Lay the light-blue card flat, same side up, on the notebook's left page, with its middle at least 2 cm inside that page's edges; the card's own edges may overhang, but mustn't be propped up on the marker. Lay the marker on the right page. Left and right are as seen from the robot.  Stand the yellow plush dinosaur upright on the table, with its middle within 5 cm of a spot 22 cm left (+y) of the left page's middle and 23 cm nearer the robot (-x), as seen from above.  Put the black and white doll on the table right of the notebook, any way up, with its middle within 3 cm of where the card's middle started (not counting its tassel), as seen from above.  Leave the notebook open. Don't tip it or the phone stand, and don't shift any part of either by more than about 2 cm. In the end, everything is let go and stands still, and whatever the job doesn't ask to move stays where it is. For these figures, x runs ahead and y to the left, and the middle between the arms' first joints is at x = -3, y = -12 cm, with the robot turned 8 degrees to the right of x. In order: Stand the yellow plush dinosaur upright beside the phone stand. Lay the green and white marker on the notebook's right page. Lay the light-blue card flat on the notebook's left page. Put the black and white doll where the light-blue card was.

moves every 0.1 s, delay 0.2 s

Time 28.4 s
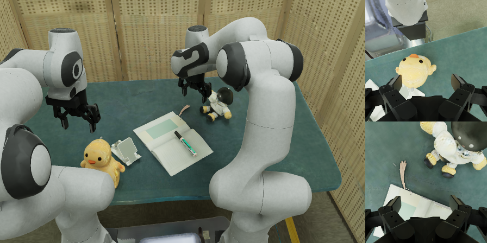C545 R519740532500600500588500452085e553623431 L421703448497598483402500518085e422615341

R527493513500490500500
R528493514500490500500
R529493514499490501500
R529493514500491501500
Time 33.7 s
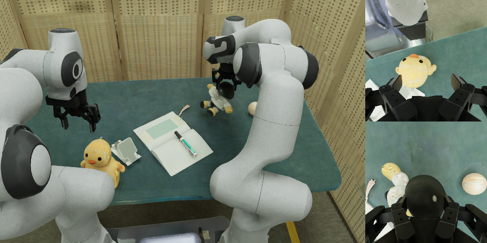C545 R553739547500600499599500489058e564630437 L421703448497598483402500518085e422615341

hold
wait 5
R505501488
R510501475
R514502464
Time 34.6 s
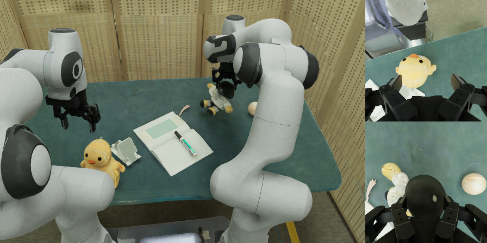C545 R553738546500600499599500489058e565629436 L421703448497598483402500518085e422615341

R514501464
R512502466
R513502466
R513501465
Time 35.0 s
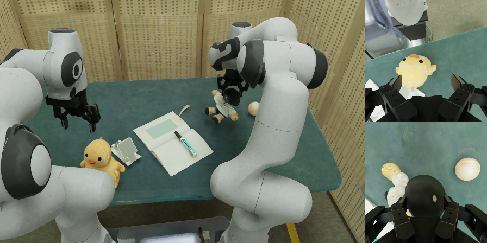C545 R558739534500600499599500489058e565622428 L421703448497598483402500518085e422615341

R513501465
R513501466
R513502466
R513502466
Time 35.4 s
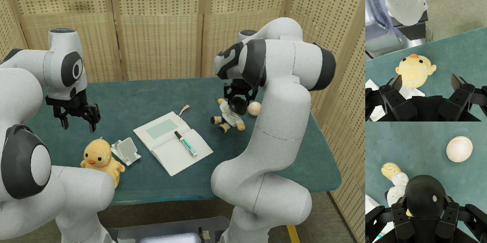C545 R564739520500600499599500489058e564616419 L421703448497598483402500518085e422615341

R513502465
R513501466
R513501467
R508500480
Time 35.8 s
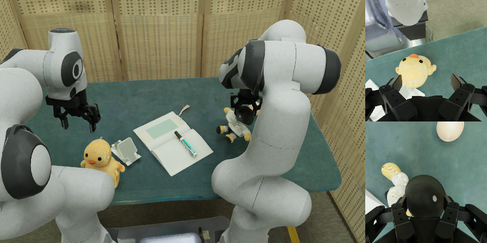C545 R570740506500600499599500489058e562611410 L421703448497598483402500518085e422615341

R507502484
R506504485
R508505481
R506503485
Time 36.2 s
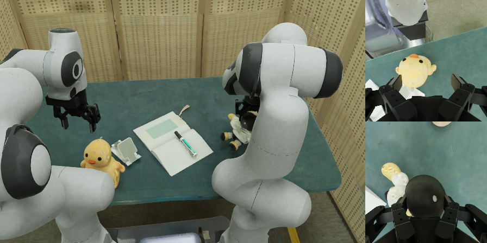C545 R573741497500600499599500489058e560609404 L421703448497598483402500518085e422615341

R502505493
R501508497
R502509498
R502508499
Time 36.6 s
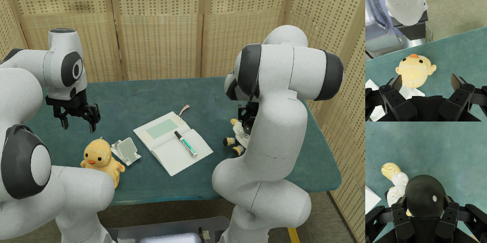C545 R575743492500600499599500489058e560608402 L421703448497598483402500518085e422615341

R502507499
R501508498
R502507498
R502503499
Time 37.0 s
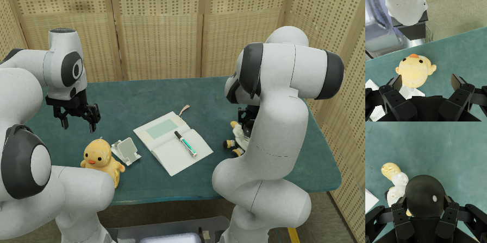C545 R575746492499600499599500489057e561609403 L421703448497598483402500518085e422615341

hold
R501500500501500500528
R501500500501500500528
R501500499500500500528
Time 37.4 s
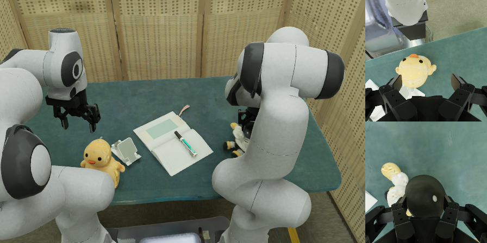C545 R575747492499600499599500489057e561609404 L421703448497598483402500518085e422615341

R500500499500500500521
R500499500500500500511
hold
hold
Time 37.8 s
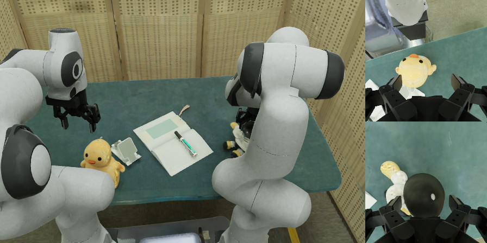C545 R576747491500600500599500489084e561609404 L421703448497598483402500518085e422615341

hold
R499488500
R500474500
R500457500
R499450499
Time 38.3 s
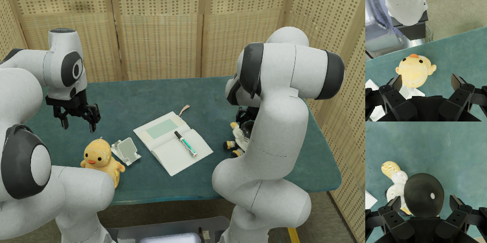C545 R576745492500600500599500489085e560608402 L421703448497598483402500518085e422615341

R498454499
R499459500
R500479500
R501494500
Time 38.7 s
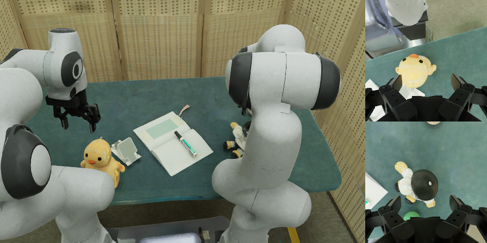C545 R575725492500600500599500489085e553605390 L421703448497598483402500518085e422615341

R500504500
R500502501
hold
hold
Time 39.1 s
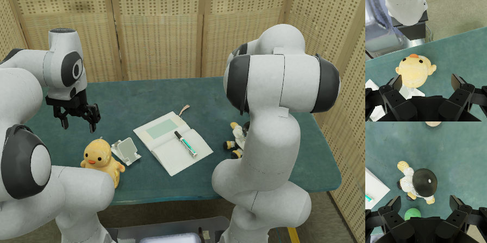C545 R576722491499600500599501489085e552605388 L421703448497598483402500518085e422615341

hold
hold
hold
hold
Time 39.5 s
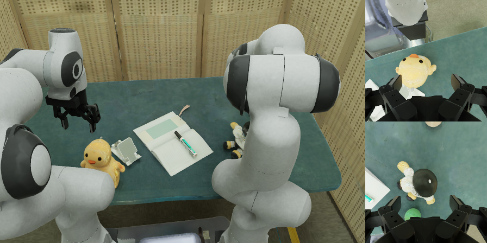C545 R575722492499600500599501489085e552605388 L421703448497598483402500518085e422615341

hold
hold
hold
hold
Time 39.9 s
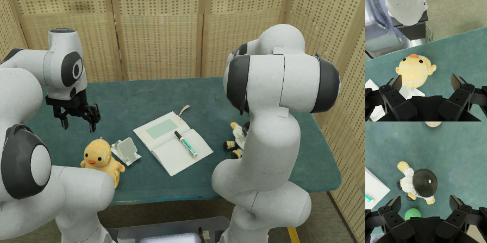C545 R575722492499600500599501489085e552605388 L421703448497598483402500518085e422615341

hold
hold
hold
hold
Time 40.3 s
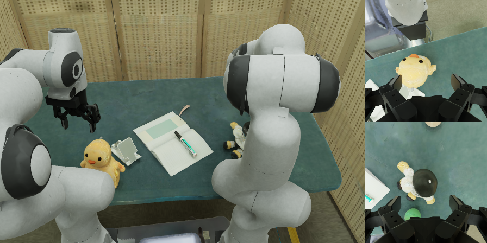C545 R576722492500600500599500489085e552605388 L421703448497598483402500518085e422615341

done
